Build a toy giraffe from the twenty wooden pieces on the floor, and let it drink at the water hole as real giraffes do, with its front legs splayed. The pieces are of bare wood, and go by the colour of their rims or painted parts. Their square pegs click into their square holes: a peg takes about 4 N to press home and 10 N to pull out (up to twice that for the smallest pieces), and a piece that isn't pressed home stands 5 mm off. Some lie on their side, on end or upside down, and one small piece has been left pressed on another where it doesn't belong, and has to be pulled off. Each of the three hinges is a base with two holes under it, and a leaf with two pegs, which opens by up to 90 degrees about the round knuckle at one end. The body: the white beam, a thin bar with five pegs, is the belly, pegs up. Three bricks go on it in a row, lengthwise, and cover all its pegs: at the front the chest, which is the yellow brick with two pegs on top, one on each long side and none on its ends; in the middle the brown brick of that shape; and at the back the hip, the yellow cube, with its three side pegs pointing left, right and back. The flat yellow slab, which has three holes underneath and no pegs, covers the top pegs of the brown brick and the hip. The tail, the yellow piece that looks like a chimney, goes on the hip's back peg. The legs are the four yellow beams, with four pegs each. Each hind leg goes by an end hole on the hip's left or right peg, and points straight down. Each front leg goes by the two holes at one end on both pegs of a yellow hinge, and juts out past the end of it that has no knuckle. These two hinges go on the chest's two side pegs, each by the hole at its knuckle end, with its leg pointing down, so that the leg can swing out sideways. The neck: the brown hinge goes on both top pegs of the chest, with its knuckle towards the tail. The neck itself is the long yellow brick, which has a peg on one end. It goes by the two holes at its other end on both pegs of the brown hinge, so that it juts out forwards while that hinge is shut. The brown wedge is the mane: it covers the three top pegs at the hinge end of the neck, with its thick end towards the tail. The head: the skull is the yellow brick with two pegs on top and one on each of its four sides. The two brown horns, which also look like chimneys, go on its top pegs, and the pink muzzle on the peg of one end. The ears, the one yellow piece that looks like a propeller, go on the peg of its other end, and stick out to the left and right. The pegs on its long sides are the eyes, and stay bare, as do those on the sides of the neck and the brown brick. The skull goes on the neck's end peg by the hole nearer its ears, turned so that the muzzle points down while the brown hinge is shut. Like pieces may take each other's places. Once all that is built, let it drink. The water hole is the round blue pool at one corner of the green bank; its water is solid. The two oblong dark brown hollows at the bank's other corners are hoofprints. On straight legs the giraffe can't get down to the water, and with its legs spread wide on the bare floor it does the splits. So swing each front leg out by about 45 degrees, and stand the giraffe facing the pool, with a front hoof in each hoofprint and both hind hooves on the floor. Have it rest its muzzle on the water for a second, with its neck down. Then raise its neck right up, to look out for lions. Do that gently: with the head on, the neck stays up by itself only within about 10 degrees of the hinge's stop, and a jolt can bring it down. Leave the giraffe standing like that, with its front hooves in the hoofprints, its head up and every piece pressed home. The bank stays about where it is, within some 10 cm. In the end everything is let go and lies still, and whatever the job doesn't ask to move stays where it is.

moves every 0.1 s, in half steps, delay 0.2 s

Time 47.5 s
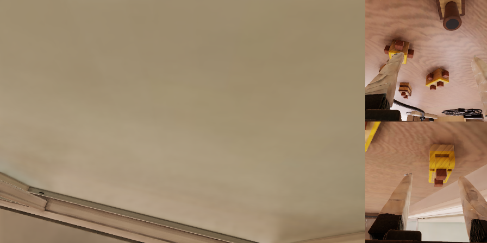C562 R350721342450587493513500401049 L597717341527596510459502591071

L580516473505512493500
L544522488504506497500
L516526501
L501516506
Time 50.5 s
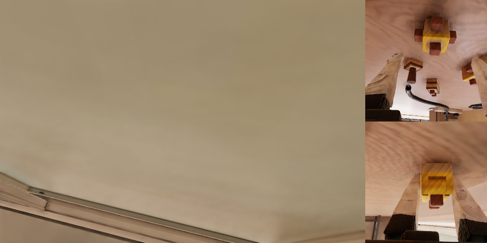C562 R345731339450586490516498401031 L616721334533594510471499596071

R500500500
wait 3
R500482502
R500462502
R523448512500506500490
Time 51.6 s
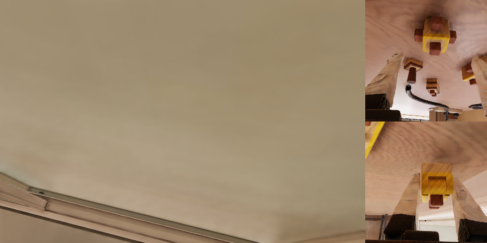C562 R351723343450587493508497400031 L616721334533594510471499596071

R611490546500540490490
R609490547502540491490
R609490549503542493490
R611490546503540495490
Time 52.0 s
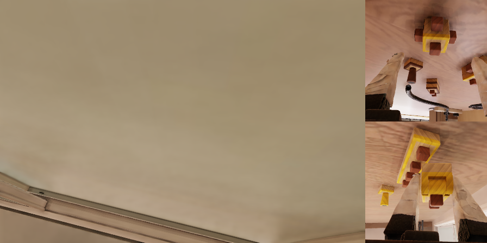C562 R372722351455589506478496403031 L616721334533594510471499596071

R609490547503540495490
R609490551506540497490
R608492553508540499490
R609496551508540499490
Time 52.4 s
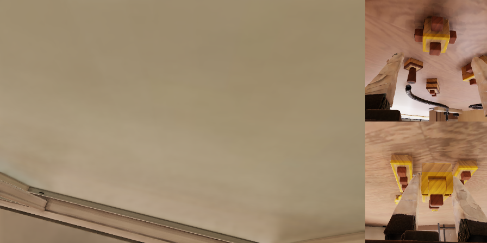C562 R393720360462590520448497415031 L616721334533594510471499596071

R607498547506538501490
R607512547507538503490
R606524545507538503490
R589530542509530502490
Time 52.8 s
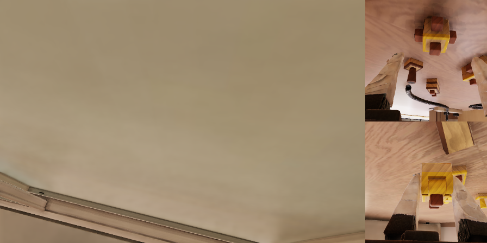C562 R414720370469589533424498436031 L616721334533594510471499596071

R574530537509522502490
R537526524505514503490
R510522512
R497518507
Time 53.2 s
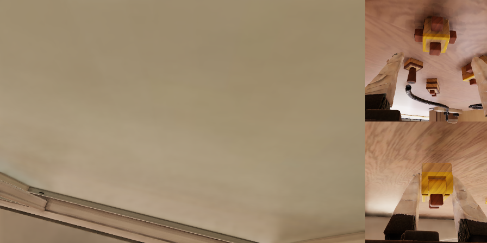C562 R431725376476587543412498453031 L616721334533594510471499596071

R496516501
R498516500
R496516501
R494516503504500499490
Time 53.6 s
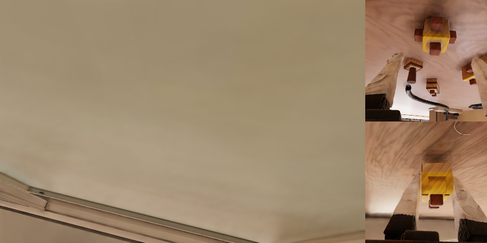C562 R432728377476587543411498454031 L616721334533594510471499596071

R496516503
R496512503
R496510503
R497508505
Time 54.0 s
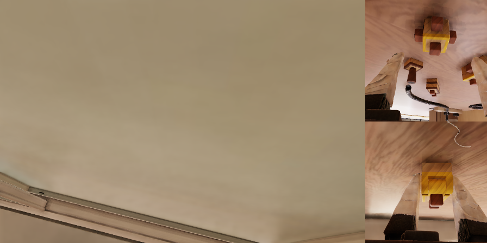C562 R432731377476587544411499454031 L616721334533594510471499596071

R496508503
R497506505
R497506505
R497506505
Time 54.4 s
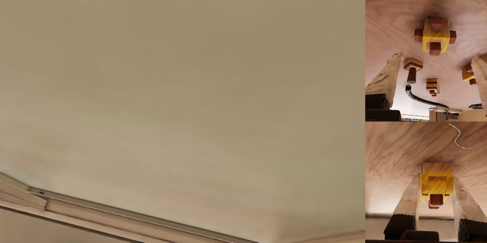C562 R432731377476586544411499454031 L616721334533594510471499596071

R496506503
R496506503
R497506505
R497506505
R497506505
R496506503
R497506505
R497506505
R498504502500500500520
R500502500500500500520
R503484495500500500516
R508462486
R500442480500498500500
R494430471498496498500
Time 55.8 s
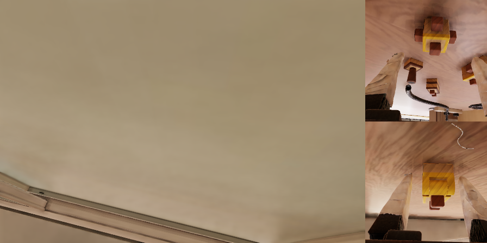C562 R432730377476586545411499454049 L616721334533594510471499596071

R453446466496488501500
R416468463496480501500
R387486464496478503500
R380492466496478503500
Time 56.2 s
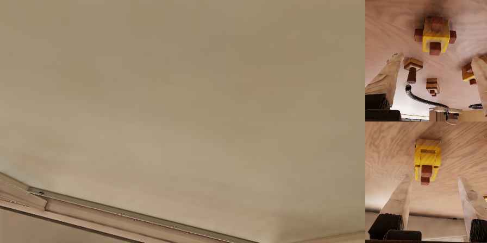C562 R428721373475587542415501447049 L616721334533594510471499596071

R380492466496478503500
R380492466496478503500
R380494466496478503500
R380494466499476504500
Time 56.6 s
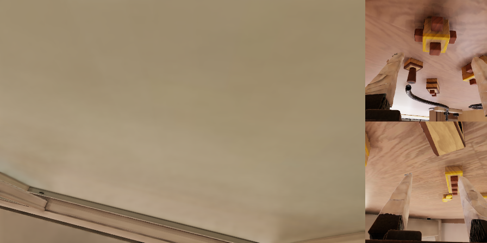C562 R406721366468588536427501432049 L616721334533594510471499596071

R380496468499476504500
R381498463497476505500
R394504469499480506500
R410512476499484504500
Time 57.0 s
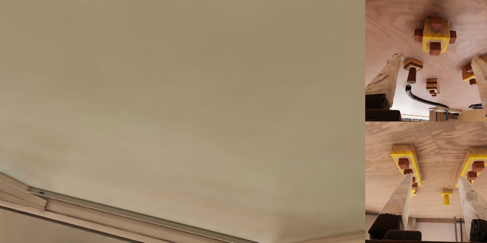C562 R383721361461587530441502419049 L616721334533594510471499596071

R445520490498492502500
R472522503
R493516503
R498506500
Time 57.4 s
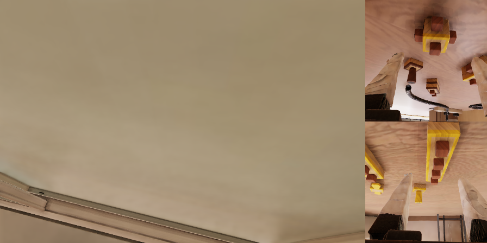C562 R368723357456586525449499414049 L616721334533594510471499596071

hold
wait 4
R501510494502498500500
R500522490
R500520492
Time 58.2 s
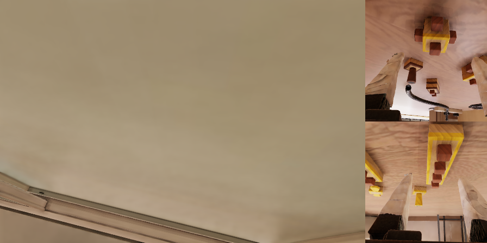C562 R367725357456586525449499414049 L616721334533594510471499596071

R499518504
R496516509
R493516507
R493514507
